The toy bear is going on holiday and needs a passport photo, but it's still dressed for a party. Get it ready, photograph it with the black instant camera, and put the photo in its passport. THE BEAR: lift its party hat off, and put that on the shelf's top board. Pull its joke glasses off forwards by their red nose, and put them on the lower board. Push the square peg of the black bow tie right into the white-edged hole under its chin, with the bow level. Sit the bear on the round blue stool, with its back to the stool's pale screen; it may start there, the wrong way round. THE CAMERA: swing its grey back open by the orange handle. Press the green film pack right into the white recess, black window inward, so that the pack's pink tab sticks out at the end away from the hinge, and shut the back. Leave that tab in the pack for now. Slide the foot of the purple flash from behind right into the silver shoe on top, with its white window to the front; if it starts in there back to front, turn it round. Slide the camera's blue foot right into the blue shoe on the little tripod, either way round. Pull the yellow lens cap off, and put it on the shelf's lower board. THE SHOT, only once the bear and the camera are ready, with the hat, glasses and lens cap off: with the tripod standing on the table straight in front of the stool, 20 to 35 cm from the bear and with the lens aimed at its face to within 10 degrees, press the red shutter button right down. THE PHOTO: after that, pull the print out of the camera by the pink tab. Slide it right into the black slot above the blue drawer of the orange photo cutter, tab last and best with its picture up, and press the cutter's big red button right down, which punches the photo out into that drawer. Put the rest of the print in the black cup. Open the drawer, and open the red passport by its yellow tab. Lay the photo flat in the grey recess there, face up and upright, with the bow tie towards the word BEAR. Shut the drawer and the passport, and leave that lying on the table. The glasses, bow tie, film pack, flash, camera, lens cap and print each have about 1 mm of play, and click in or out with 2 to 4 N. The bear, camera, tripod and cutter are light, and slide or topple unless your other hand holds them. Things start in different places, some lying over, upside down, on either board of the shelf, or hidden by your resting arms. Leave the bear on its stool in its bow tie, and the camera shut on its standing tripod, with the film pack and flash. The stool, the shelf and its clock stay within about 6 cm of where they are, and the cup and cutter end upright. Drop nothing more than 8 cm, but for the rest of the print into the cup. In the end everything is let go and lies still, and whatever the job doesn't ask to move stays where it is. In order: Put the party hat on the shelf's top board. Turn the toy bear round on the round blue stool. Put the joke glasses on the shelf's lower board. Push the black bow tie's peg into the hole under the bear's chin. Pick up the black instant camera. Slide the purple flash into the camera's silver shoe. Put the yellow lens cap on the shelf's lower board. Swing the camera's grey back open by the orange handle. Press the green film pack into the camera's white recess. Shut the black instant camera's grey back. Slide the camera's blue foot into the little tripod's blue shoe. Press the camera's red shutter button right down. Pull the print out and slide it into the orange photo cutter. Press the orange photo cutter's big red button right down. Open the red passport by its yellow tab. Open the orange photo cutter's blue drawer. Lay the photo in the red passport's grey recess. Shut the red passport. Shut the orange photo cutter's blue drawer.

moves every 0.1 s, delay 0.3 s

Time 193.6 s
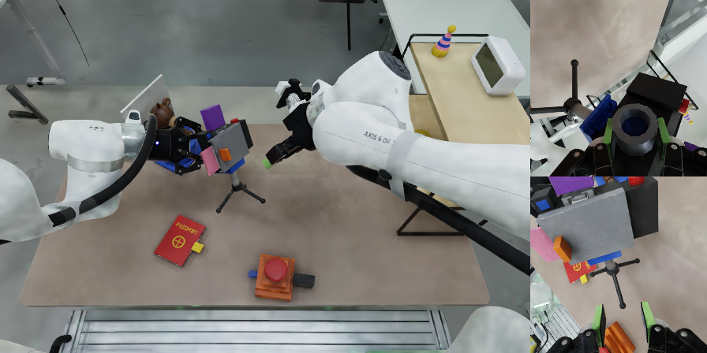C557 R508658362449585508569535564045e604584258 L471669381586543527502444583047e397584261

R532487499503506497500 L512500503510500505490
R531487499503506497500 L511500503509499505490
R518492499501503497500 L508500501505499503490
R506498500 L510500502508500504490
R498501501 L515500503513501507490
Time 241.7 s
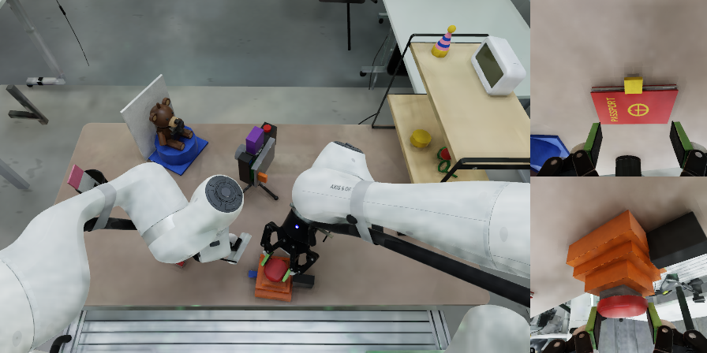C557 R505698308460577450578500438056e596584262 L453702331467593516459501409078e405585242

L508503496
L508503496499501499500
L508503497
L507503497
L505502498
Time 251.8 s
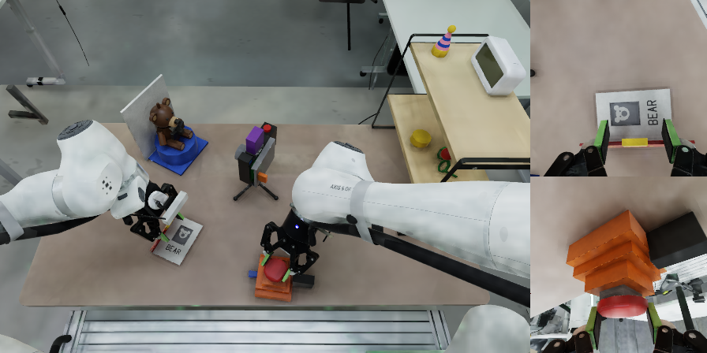C557 R505698308460577450578500438056e596584262 L442699337532593485458500409062e390584245

L485499508496501492500
L493499504498501496500
L495499503498500497500
L495500503498500496500
L492502503498500495500
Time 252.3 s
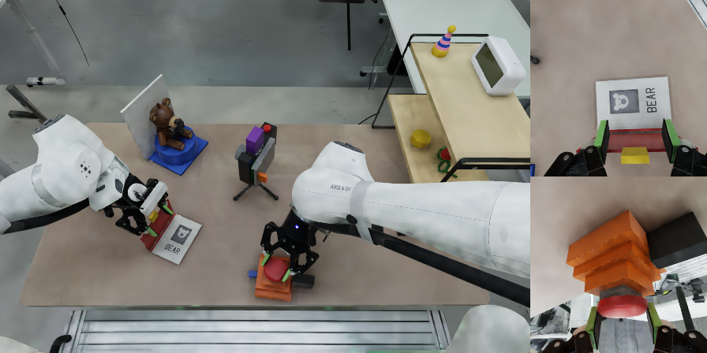C557 R505698308460577450578500438056e596584262 L434698340544588479457500410062e389584249

L492502504498500496500
L495501503498500497500
L494500503498501496500
L494500504498501496500
L496500502
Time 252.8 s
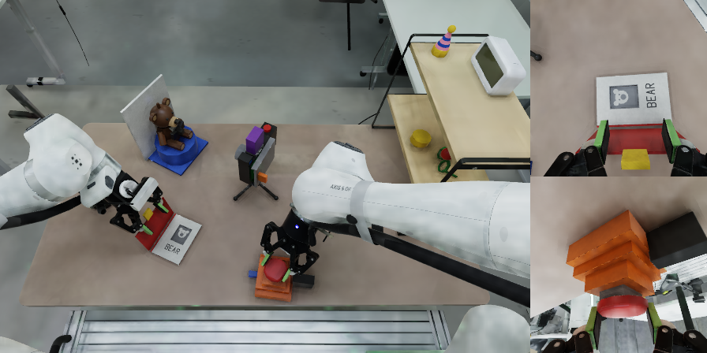C557 R505698308460577450578500438056e596584262 L431699341549584477458500409062e389584253

hold
hold
hold
R500500500500500501526 L496487502
R500500500499500501526 L491474504
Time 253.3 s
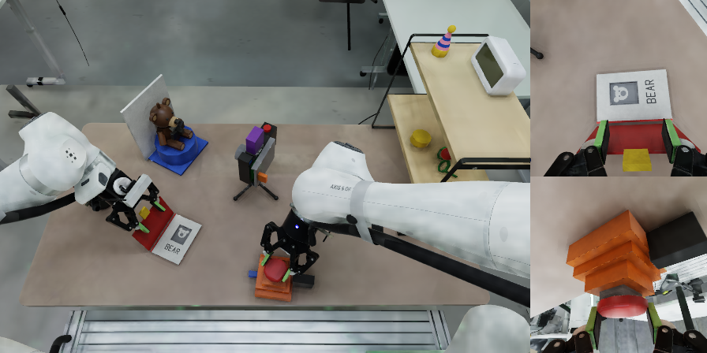C557 R505698308460577450578500438056e596584262 L429699342552582475457500410062e389584255

R500500500500500501526 L504479497500498502500
R500499500500500500520 L521494487500496503500
R499498500500500500511 L535509482501496504500
L533509485502495504500
L527506487502495504500
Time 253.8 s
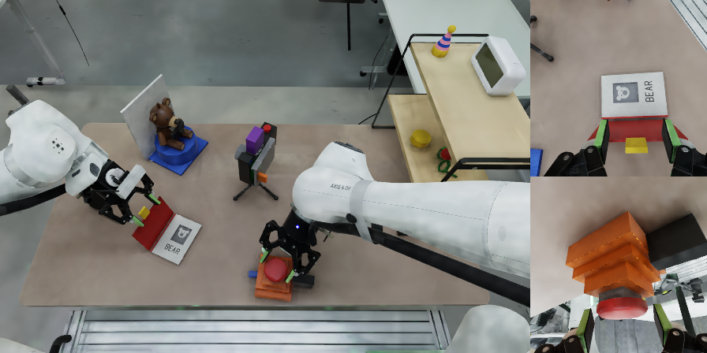C557 R505698308459576450578501438080e596584262 L432692341551583476459499409062e388584250

R504492505 L529507486502496503500
R508484511 L530507485501496503500
R511480513 L529507486501496504500
R510485509499502501500 L530507487502496504500
R507491505498504502500 L530507486502495503500
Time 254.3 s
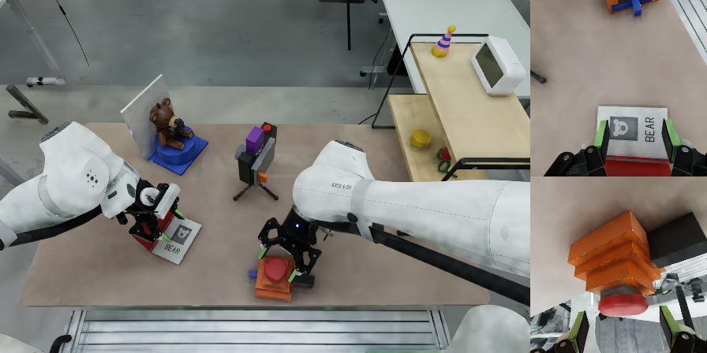C557 R506695310459576450578501438082e598584262 L447696333547586482466499406062e388584242

R506492505498505502500 L529508486501495503500
R505495503498508503500 L529507486501496504500
R503499499497510504500 L530506486501496504500
R502503497497510505500 L530507486501496503500
R503502499497510505500 L529509487502495503500
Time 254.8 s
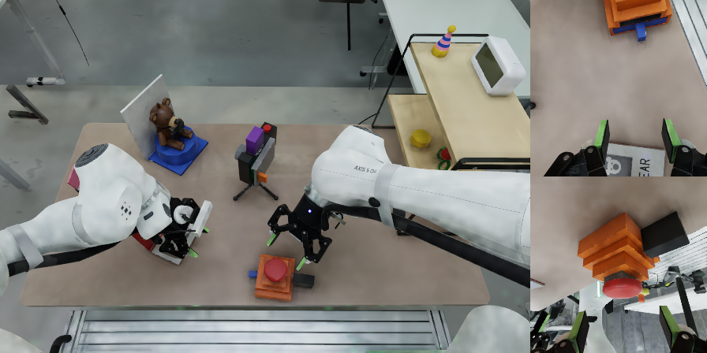C557 R510689314453574451573501432082e604584260 L462699325542590487473499404062e389585239

R502500500497511505500 L530509487502495504500
R502501498497511504500 L529508487501496504500
R501501498499506502500 L517504493
R500501500499504502500 L512503497500498501500
R500500501499505502500 L513503495501498501500
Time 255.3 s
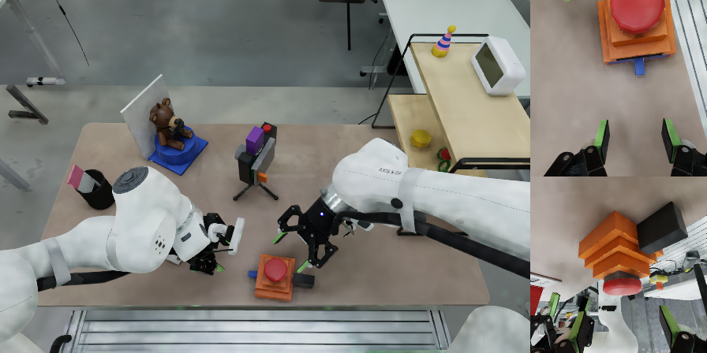C557 R512690313439567458558502419082e610584257 L478703317537593492480500402062e392584240

R502501500498506503500 L517504492501498502500
R502501499499505503500 L514504495
R501500500499504502500 L509503498500499501500
R500501500500503501500 L508502498
R499500499500502501500 L508502497501499501500
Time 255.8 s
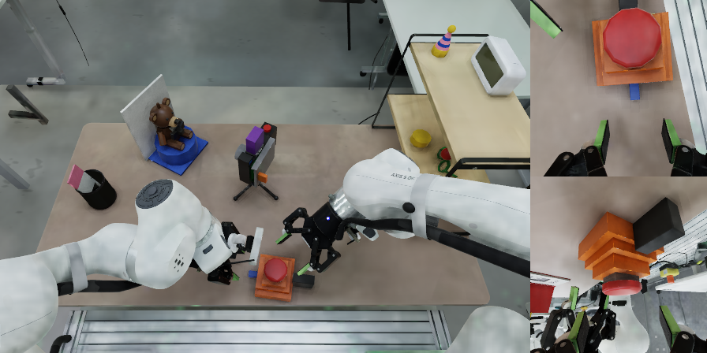C557 R513690313433563461551502414082e614584255 L484704314535593494483500401062e394584241

R500500500500502501500 L507502498
R500500500499502501500 L505502498500499501500
R502500500498508504500 L503502500
R503501499496514506500
R504502498497510504500
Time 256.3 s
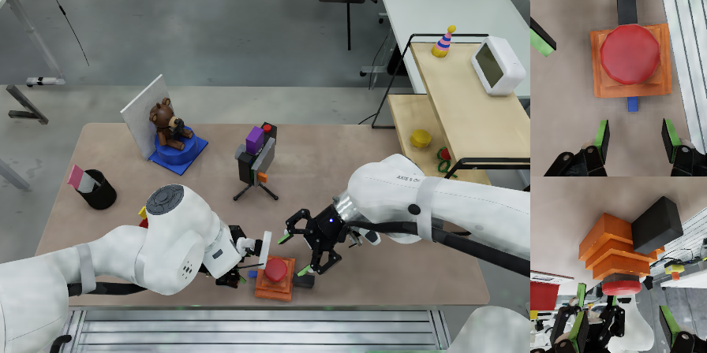C557 R513691313431562463548502412082e617585254 L488705312534594495485500401062e396584243

R502501498499503501500
R498500503
hold
hold
hold
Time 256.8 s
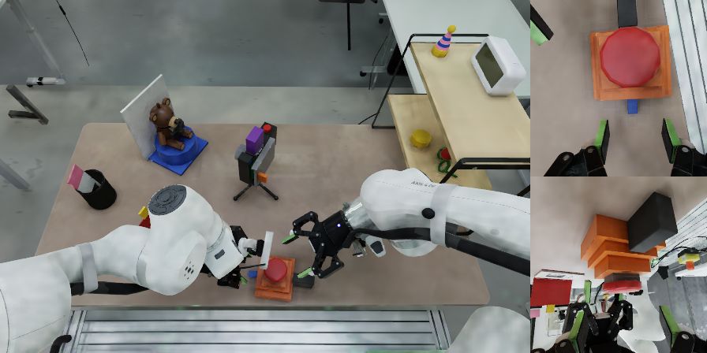C557 R514691313424558470537501407082e620586252 L488705312534594495485500401062e396584243

hold
R493505497 L503508499500500500475
R488509495 L505515499500500500475
R489509496 L505514499500500500477
R491507498 L504510500500500500487
R492504498 L504507499
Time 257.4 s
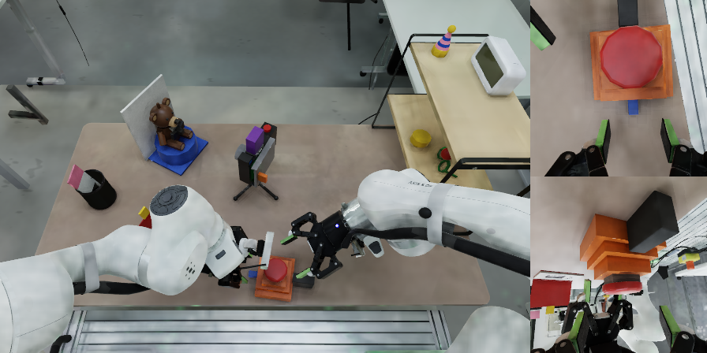C557 R511693312424557470537500407082e619585253 L489708312534594495485500401050e398584245

R492507496 L505510499
R494505498 L504507499
R495502500 L503504499
R495503500 L502504499
R494505498 L503506499
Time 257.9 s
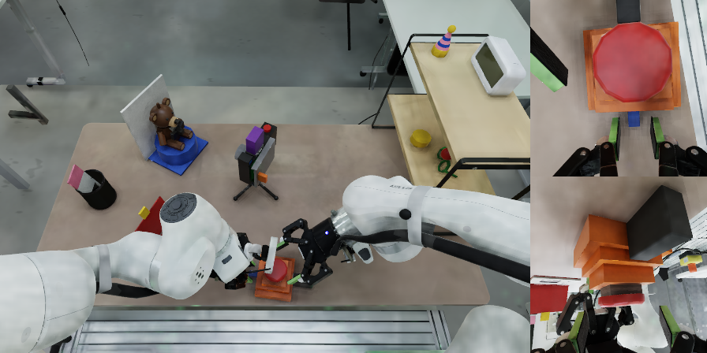C557 R508696310424558470537500407082e614584256 L491713312533594495485500401037e401584250

R494505498 L503508499
R495503499 L503505499
R497502500 L502503499
R499501500
hold
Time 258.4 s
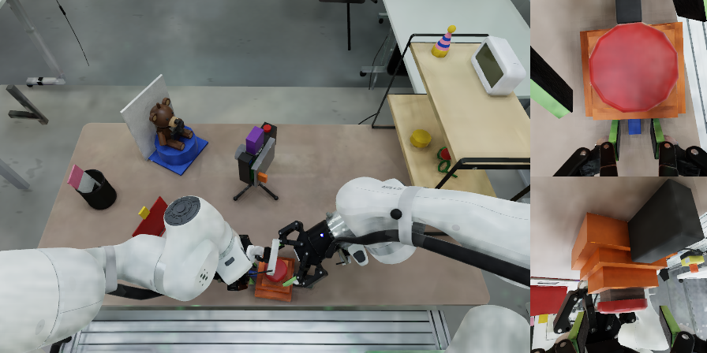C557 R505697309424557470537500407082e612584257 L492716312533594495485500401037e403584252

hold
hold
R500500500500500501460 L500500500500500499462
R500500500500500501460 L500500500500500500462
R500500500500500500460 L499500500500500500465
R500500500500500500460 L500500500500500500474
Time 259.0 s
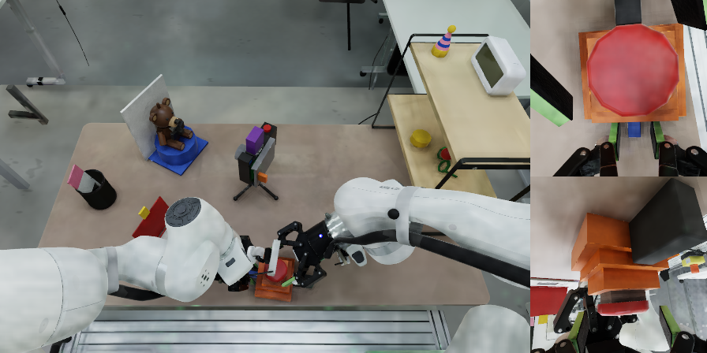C557 R505698309424557470537500407079e611584258 L492716312534594495485500401035e404584253

R500500500500500500460 L500500500500500500483
R500500500500500500460 L500499500500500500485
R500500500500500500460 L500499500500500500486
R500500500500500500460 L500499500500500500486
hold
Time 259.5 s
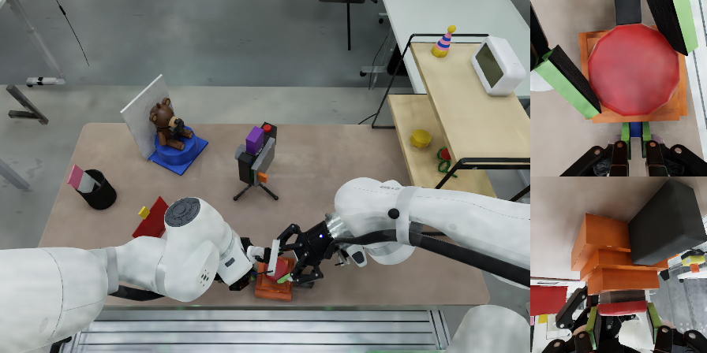C557 R505698309424557470537500407056e611584258 L492716312534594495485500401014e403584253

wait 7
L492500501
L483500502
L473501503
L472501503
L481501503
L485500503
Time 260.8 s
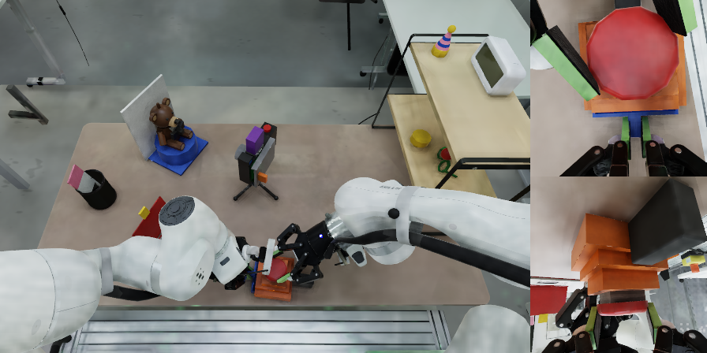C557 R505697309424557470537500407056e611584258 L486716313534594495485500401014e401584251

L486500503
L484500503
L487501502
L492501501
L493501502
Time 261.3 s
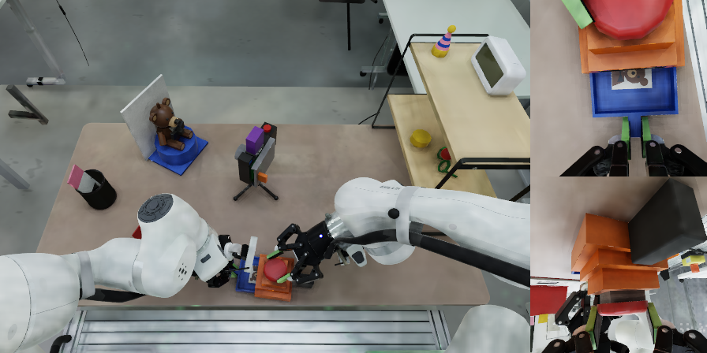C557 R505698309424557470537500407056e611584258 L478716314534594495485500401014e397584247

L492501502
L491501502
L490501502
L492501501
L495501501
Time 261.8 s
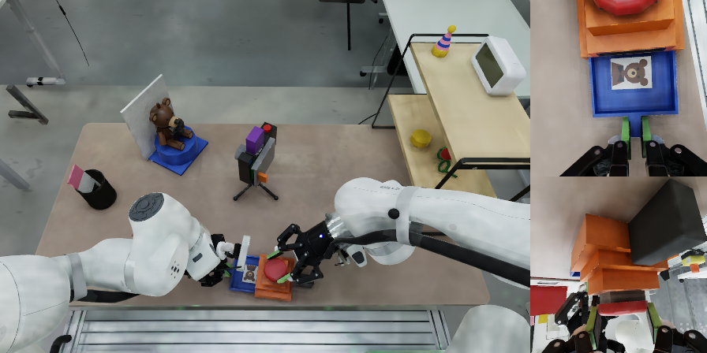C557 R505698309424557470537500407056e611584258 L475716314534594495485500401014e396584246

L498501501
hold
hold
hold
hold
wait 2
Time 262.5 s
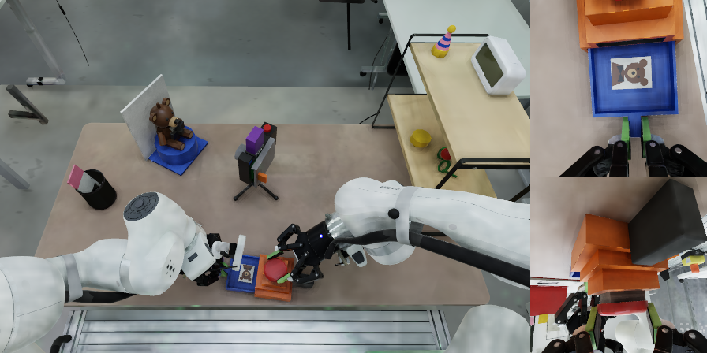C557 R505698309424557470536500407056e611584258 L473716315534594495485500401014e395584245

L500501500500500500540
L500500500500500500540
L500500500500500500540
L501500500500500500531
L501500499500500500522
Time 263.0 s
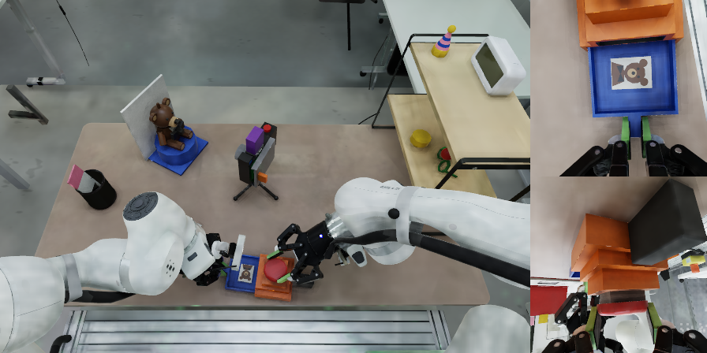C557 R505698309424557470536500407056e611584258 L473716315534594495485500401023e395584245

L501500500500500500514
L501500500500500500505
hold
hold
hold
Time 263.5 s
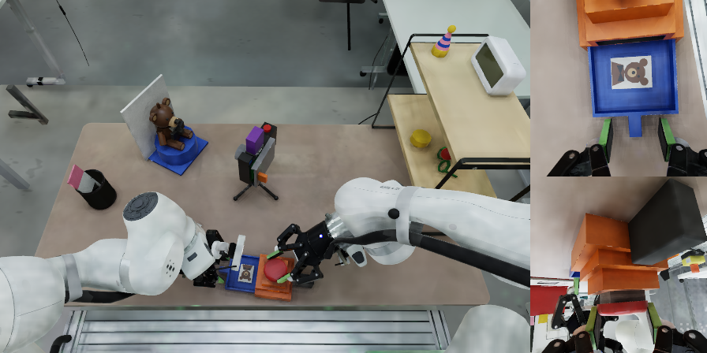C557 R505698309424557470537500407056e611584258 L473716315534594495485500401054e394584243

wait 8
L495489500
L491477501
L492471500500500501500
L496474498
L513487497501500505500
L523494496501500506500
L525498496501500506500
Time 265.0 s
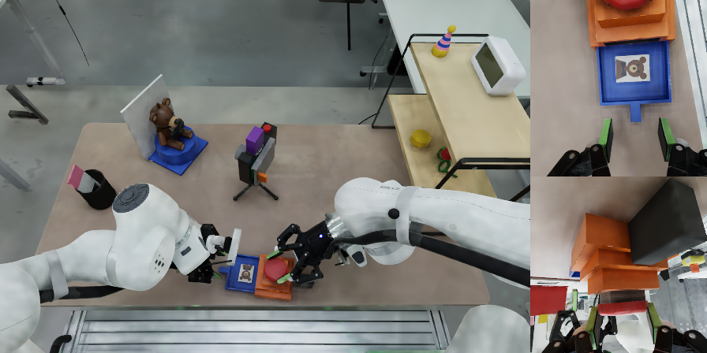C557 R505698309424557470537500407056e611584258 L471706315533594495485500401054e391585238

L518499499501500505500
L512498500501500504500
L512499498501500503500
L509500499500500503500
L506500500
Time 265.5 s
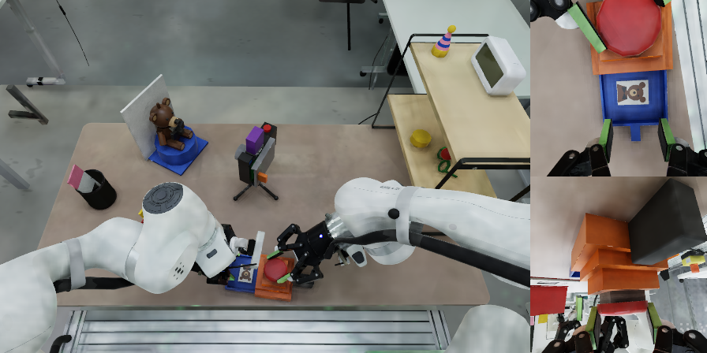C557 R505698309424557470537500407056e611584258 L482704313525597497485501401054e395585239

L506499500500500502500
L505499500
L506500499501501502500
L506499499500501502500
L503500500
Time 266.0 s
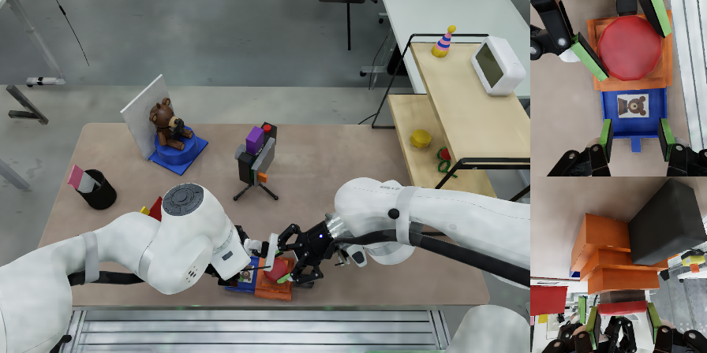C557 R505698309424557470537500407056e611584258 L486704312522597498485501401054e397584241

hold
L498500501
L498500500
L498500500
hold
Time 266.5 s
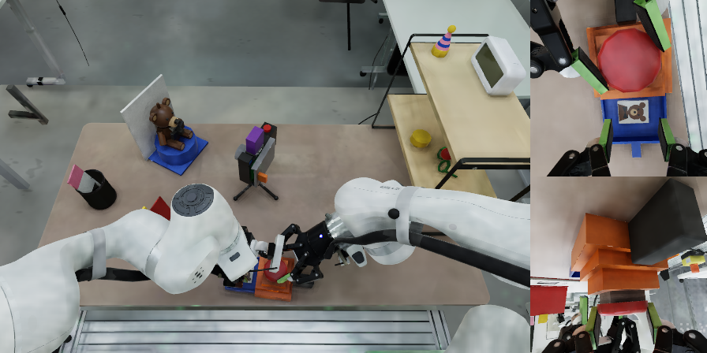C557 R505698309424557470537500407056e611584258 L488704312521598498484501401054e399584243

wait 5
L502509500
L503517500500500501500
L504517501
L504513502
L504509501
L504511500
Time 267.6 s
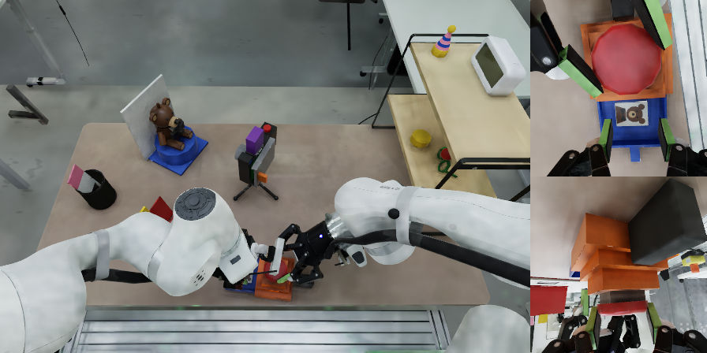C557 R505698309424557470537500407056e611584258 L488709312520598497483501401054e400584245

L503509501
L502506501
L502506500
L502507500
L502508501
